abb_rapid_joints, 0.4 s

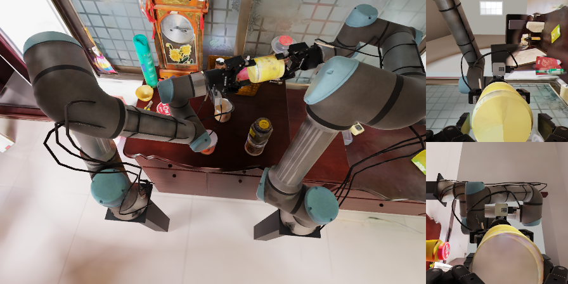R joints 68 -72 85 -14 -44 -90, 424 -169 387, -37 93 0, 0 0 100, 80. L joints 34 -79 130 -231 -102 -90, 393 -96 385, 37 -93 -1, 0 1 -100, 87. Camera -184 7 957, 46 2 -89, 8 -100 2
T_ROB_R: MoveAbsJ [68.2,-72.1,85.3,-13.5,-43.9,-89.6], vmax, fine, tool0;
T_ROB_R: g_MoveTo 80.0;
T_ROB_L: MoveAbsJ [34.4,-79.0,129.9,-230.8,-102.3,-89.9], vmax, fine, tool0;
T_ROB_L: g_MoveTo 87.2;

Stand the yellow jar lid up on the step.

T_ROB_R: MoveAbsJ [67.5,-71.6,84.6,-13.3,-44.6,-89.6], vmax, fine, tool0;
T_ROB_R: g_MoveTo 40.3;
T_ROB_L: MoveAbsJ [34.7,-79.9,131.0,-231.1,-102.7,-89.9], vmax, fine, tool0;
T_ROB_L: g_MoveTo 87.6;
